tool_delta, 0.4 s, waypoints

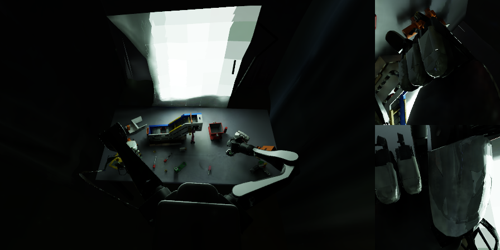R 310 1159 591, -46 85 28, -77 -22 -59, 17, tips 30 93 72, 33 49 76, 27 73 8, 43 70 -3, 56 69 -17. L -316 1168 513, 30 93 20, -47 -3 88, 22, tips 27 -93 79, 28 -45 81, 22 -72 16, 38 -71 6, 54 -70 -5. Camera 1221, 1 84 54, 100 -2 0

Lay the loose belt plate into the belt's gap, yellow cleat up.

R523467483507520482511t500501500i500499500 L500502498499500500506i500499500r500500500
